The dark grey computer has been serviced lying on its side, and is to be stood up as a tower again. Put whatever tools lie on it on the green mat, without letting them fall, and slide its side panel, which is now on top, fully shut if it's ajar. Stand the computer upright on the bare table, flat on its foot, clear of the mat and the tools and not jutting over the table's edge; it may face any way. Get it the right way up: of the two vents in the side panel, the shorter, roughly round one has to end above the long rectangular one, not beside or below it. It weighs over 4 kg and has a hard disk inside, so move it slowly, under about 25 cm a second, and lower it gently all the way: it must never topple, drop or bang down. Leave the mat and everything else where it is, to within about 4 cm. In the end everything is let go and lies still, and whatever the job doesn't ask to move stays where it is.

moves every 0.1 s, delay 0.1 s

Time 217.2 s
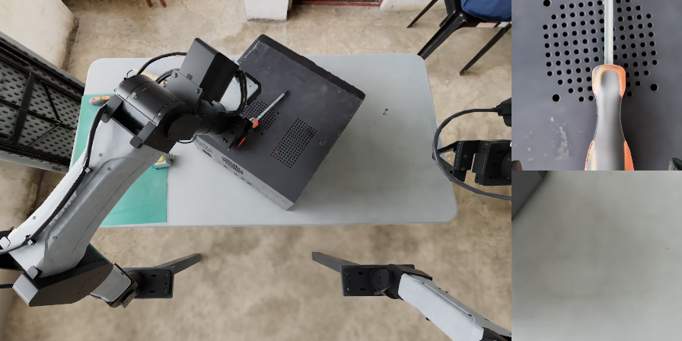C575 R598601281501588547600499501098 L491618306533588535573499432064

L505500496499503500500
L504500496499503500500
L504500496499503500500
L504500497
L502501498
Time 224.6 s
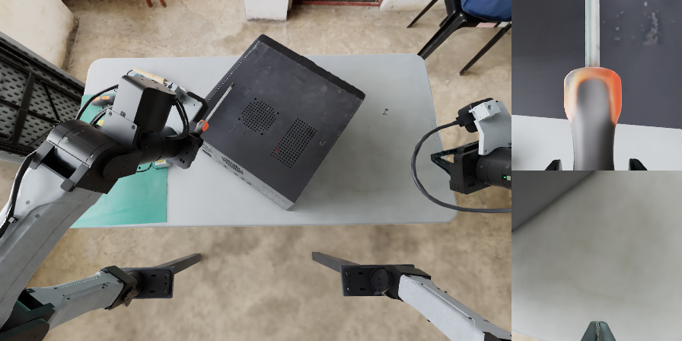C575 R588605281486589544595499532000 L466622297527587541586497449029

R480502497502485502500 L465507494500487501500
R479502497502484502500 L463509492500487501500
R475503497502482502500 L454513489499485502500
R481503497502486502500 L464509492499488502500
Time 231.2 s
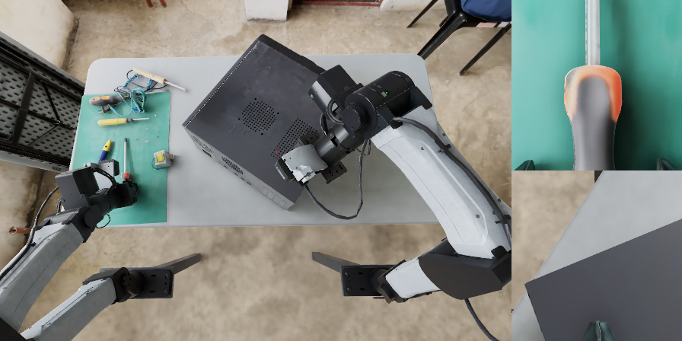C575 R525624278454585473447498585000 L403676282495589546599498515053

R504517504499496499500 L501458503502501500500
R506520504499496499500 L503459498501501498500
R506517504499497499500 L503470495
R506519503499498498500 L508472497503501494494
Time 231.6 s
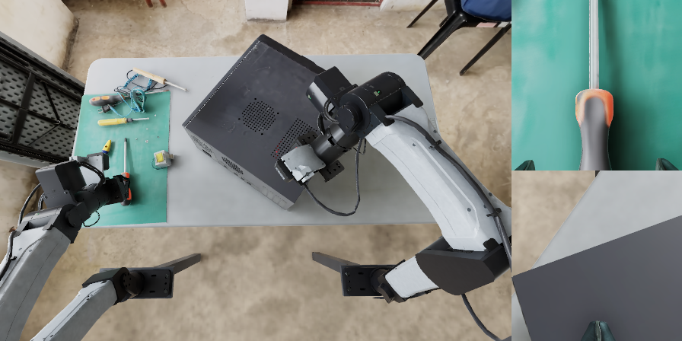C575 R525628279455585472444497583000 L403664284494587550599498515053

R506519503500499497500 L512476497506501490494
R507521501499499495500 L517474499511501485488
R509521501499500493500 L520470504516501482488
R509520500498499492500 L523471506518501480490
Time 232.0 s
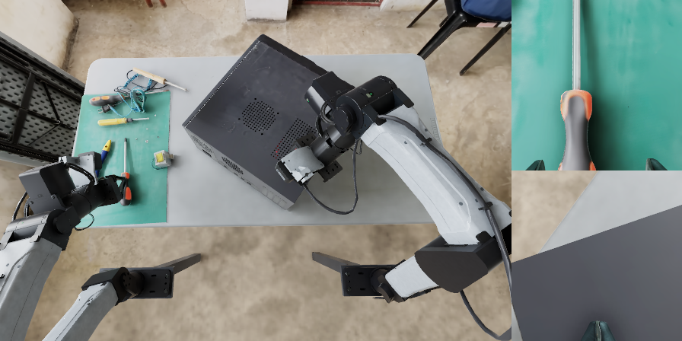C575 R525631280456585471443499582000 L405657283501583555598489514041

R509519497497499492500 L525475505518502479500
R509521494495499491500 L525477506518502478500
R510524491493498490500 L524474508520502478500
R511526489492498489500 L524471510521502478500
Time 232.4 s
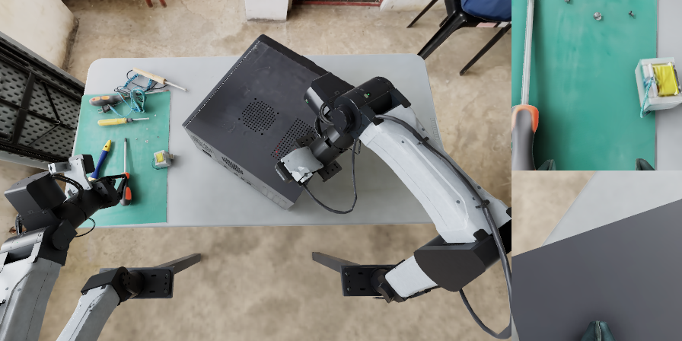C575 R525632280457585471443499582000 L411651283516572568594468512035

R511529486490498488500 L524469510522502479500
R511530482488497487500 L524468510520503478500
R511531479487497487500 L523469511518503478500
R510531476486496486500 L524474511513505476500
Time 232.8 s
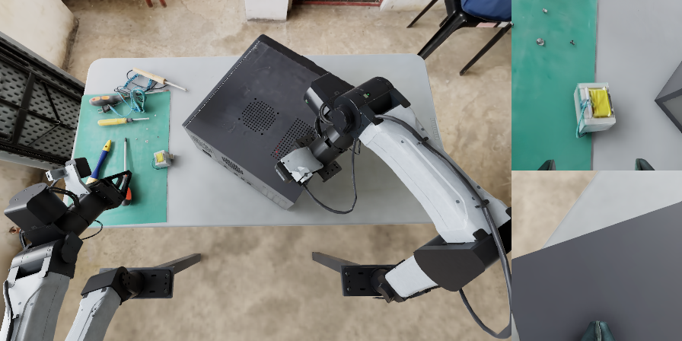C575 R525632279456585470442500582000 L417645285529555579585448505035

R510530474485496486500 L524478511508507475500
R508528473485496487500 L525481511504509475500
R508527473485496487500 L526483510502510474500
R500500500500500500500 L500500500500500500500
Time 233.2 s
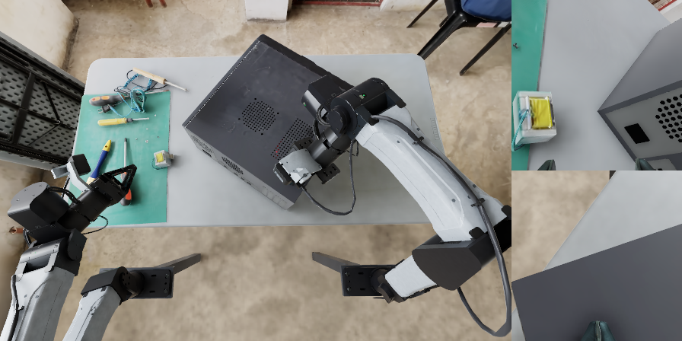C575 R524632277455583466442503581000 L423642288543543579570428501035

R500500500500500500500 L500500500500500500500
R501501503 L499501499
R501501501
R502502502
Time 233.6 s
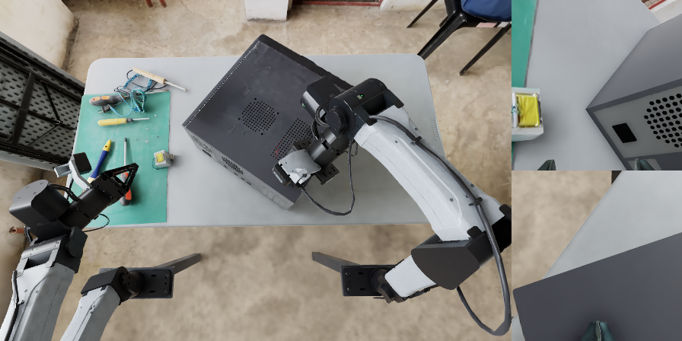C575 R524632277455582464442503581000 L423642288545542579567426502035

R502502501
R502502501
R502503502507503494500 L507497502500503494500
R503504502513506489500 L514494504500505487500
R505508501512506488500 L520492506500508480500
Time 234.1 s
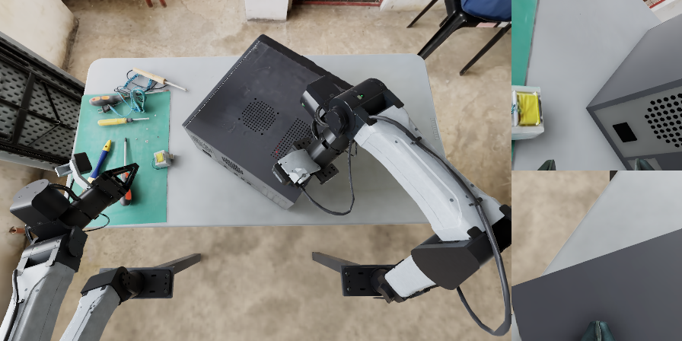C575 R523632277456583467442502582000 L423643288546542578565424503035

R508512502509504488500 L524488507501509477500
R512517505504504488500 L526485507501510475500
R515522505502503487500 L526482507502510475500
R517527505502502486500 L526480507503510474500
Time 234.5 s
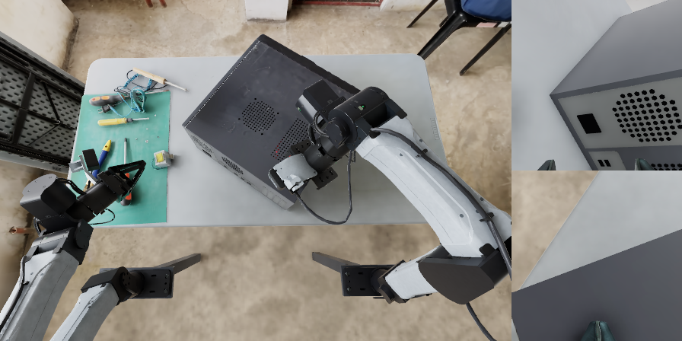C575 R523632277459587473445500583000 L429643290558534574548412503035

R520532506502501483500 L525480506503510474500
R523537507501501481500 L525479506503510474500
R526542507501500478500 L524476507504510475500
R528546507501500476500 L524474507505509475500
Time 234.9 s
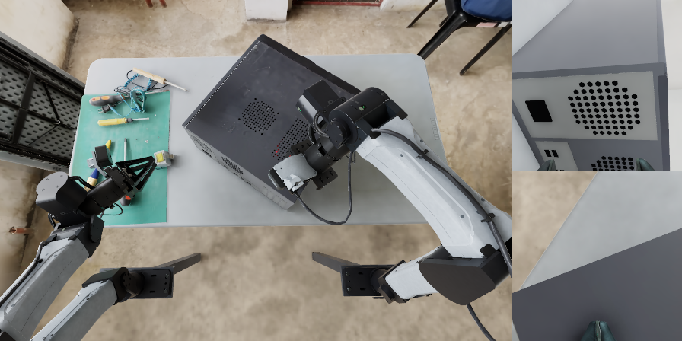C575 R523632277459587474445500584000 L435643293570520569524403504035

R531549507500500474500 L524472506506509475500
R533553508500500473500 L517473503507507482500
R536556508500499471500 L509473501508505490500
R537558508500499470500 L503474499509503496500
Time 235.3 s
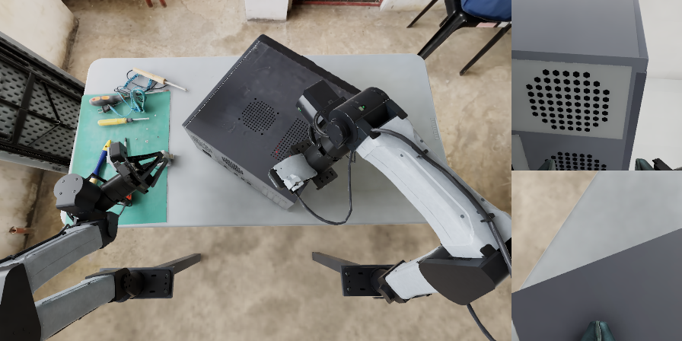C575 R523632277459587474445500584000 L441641295577505564502400505035

R538559509500499469500 L502483498507502498500
R536558505499499469500 L502487498506502499500
R534557501497498470500 L502490498505501500500
R532556497495498471500 L501494498503501500500
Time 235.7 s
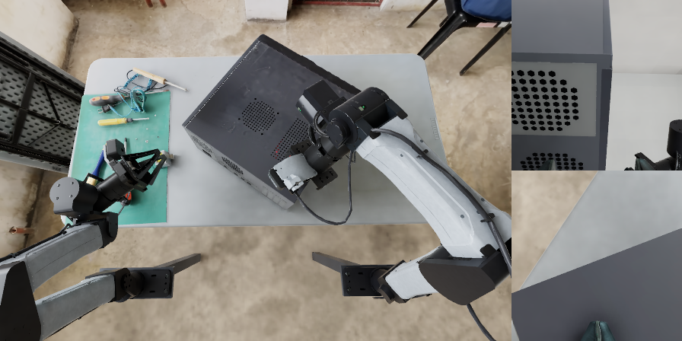C575 R523632277459587474445500584000 L441637295577499563499400500035

R531555493494497472500 L501497499
R529553489492497473500 L501498499
R527552485490497474500
R525551481489496474500
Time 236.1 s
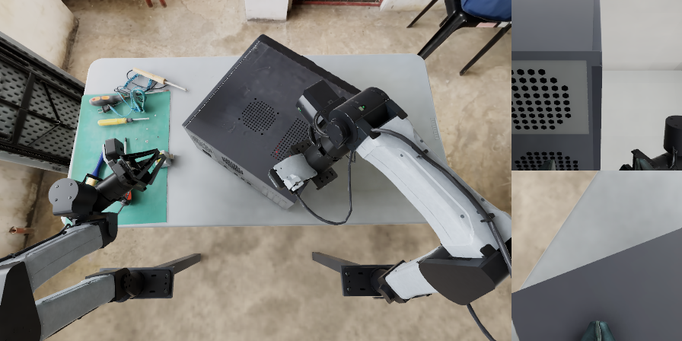C575 R523632277459587474445500584000 L442636295578498563499400498035

R523550478487496475500
R522548474485496476500
R520547470484495477500
R519546467482495477500
R517545464481495478500
R516543463480495478500
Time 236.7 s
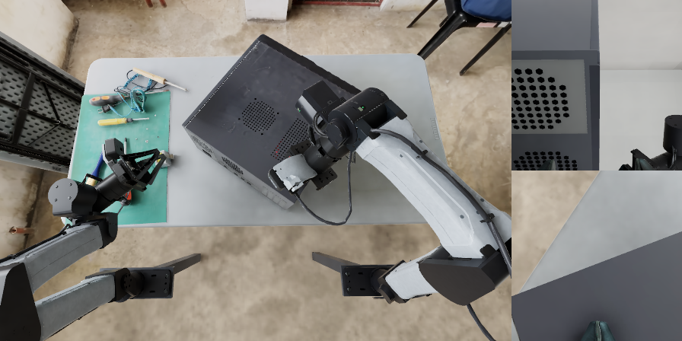C575 R523632276459587473445500583000 L442635295578498563499400498035

R500500500500500500500 L500500500
R500500500500500500500
R503503505
R503503504
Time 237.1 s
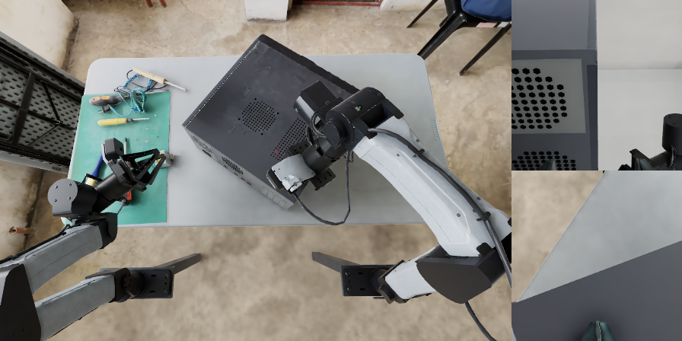C575 R522632276459587472444501583000 L442635295578497563499400497035

R503503503
R503503502
R503503502
R503503502
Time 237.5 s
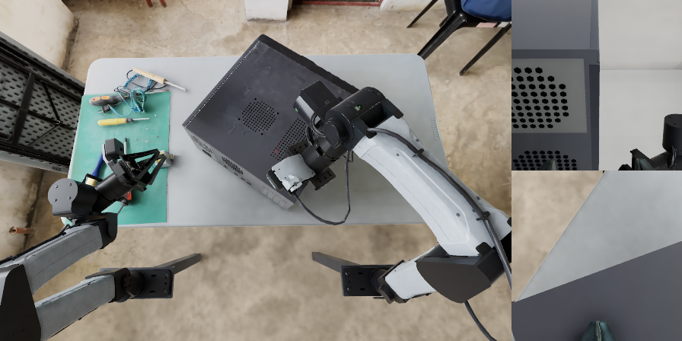C575 R522632276459587472444500583000 L442635294578498563499400498035

R503503502
R502503502
R504506503500501497500
R505509504500501496500
R506514503499500494500
R507519503499500492500
R509525502498499490500
R510530500497499488500
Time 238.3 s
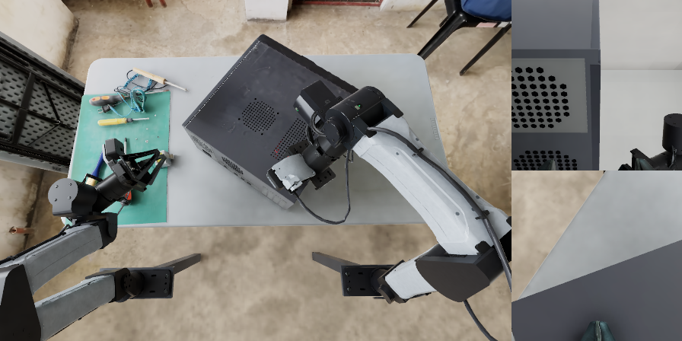C575 R522632276459586471444501583000 L442635294578498563499400498035

R511536499496498486500
R513542498495497484500
R514546497494497483500
R516550497494497481500
R517554495494496479500
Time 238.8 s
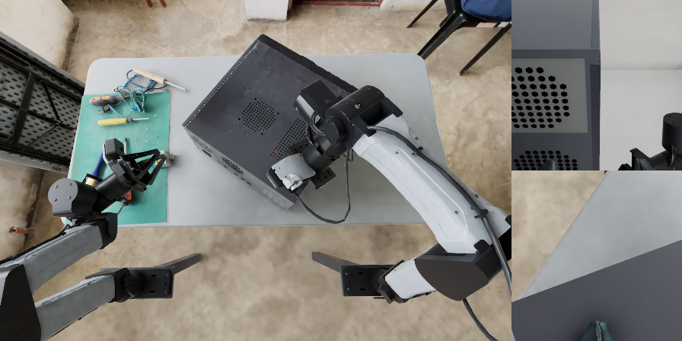C575 R522632276458586471444501583000 L442635294578498563499400498035

R518558494493496478500
R518560494493495477500
R519563493492495476500
R519561491492495476500
R518562490492494476500
R517561489491494477500
R516560487491494478500
R515560486490494478500
R514560486490494478500
R514560485490494478500
R513559484490494479500
R512559484489494479500
R511559483489494479500
R511558482489494480500
R510558482488494480500
R509557481488494480500
R509557480488494481500
R508557480487494481500
R508557479487494481500
R507556478487493481500
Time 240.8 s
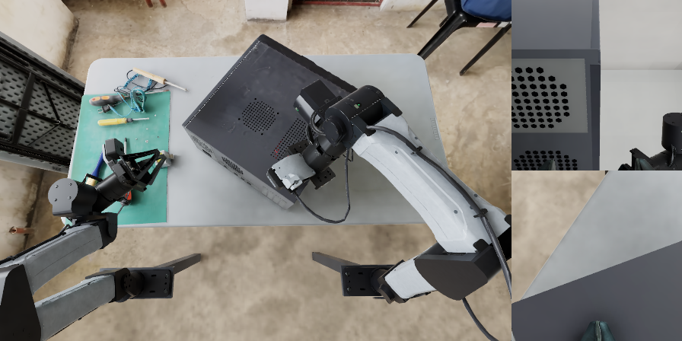C575 R522632276458586470444502583000 L442635294578498563499400498035

R507556478488493481500
R500500500500500500500
R500500500
R504503503
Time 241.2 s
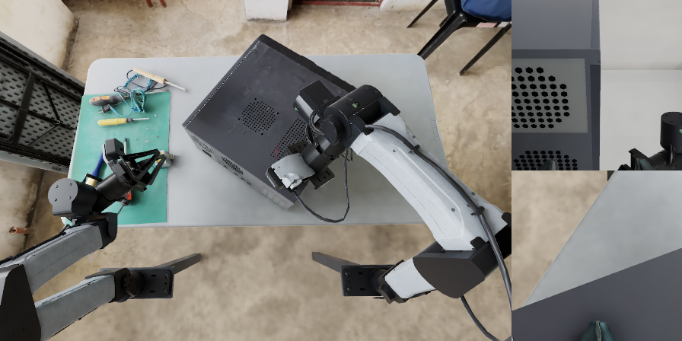C575 R521632276457585468444503583000 L442635294578498563499400498035

R503504503
R505509502503500496500
R507513503507502494500
R509521501505501491500
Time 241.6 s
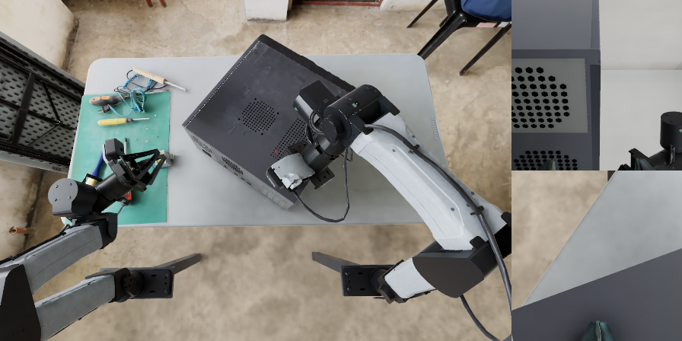C575 R521632276457585468444502583000 L442635294578498563499400498035

R510527499502500488500
R512535497499499485500
R514542494496498482500
R515549490494497479500
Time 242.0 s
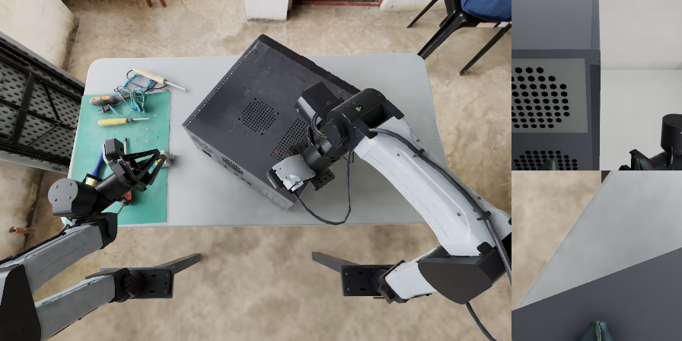C575 R521632275456585471444500583000 L442635294578498563499400498035

R517557486492496476500
R517560483490495475500
R517564479489494474500
R513561475487494476500
R510557471487493478500
R508557470486493478500
R508557469486493478500
R500500500500500500500
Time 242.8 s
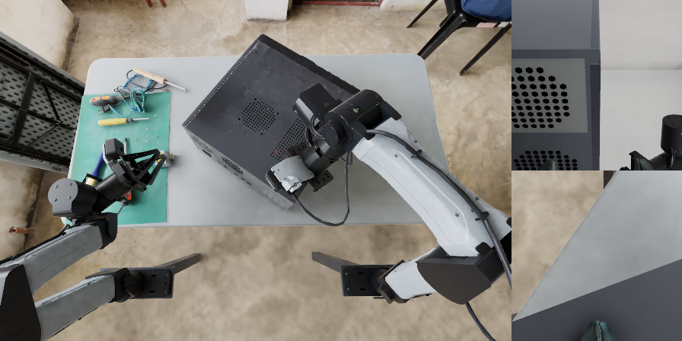C575 R520632275455584469444501583000 L442635294578498563499400498035

R500500500500500500500
R504502505
R504503503
R503503503
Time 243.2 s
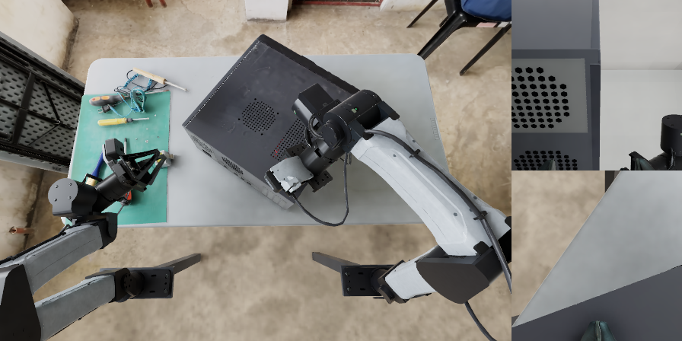C575 R520632274455584468444501583000 L442635294578498563499400498035

R503503502
R502503501
R502503501
R503493502501507500500 L508498503495498505540
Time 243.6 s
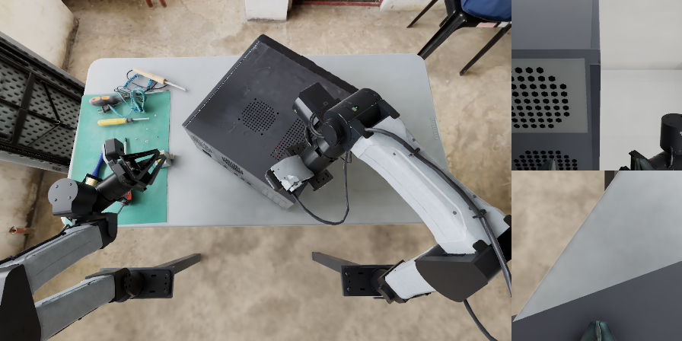C575 R520632275455584468443501582000 L442635294578498563499400498035

R503482502501514501500 L516497505489496510540
R509476503501521503500 L521496508485494515535
R514470501502525504500 L518505510479490517514
R521469499502527506500 L515522511472487518508
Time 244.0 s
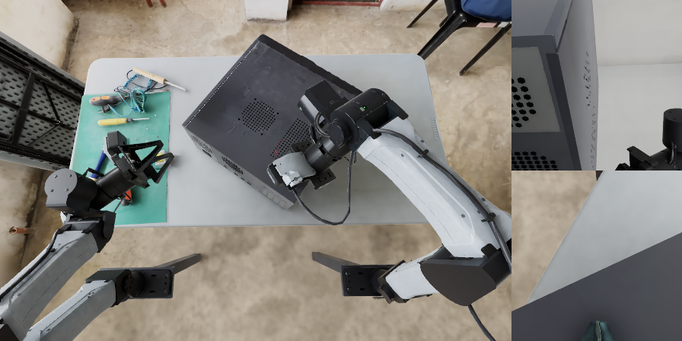C575 R522631276453584473454502589000 L449627295578504562507400498083

R524472500502528506500 L513531510468486519500
R526478501501528506500 L512528508470486521500
R525480503501528506500 L510522507472486522500
R525481503502527506500 L509521506473486522500
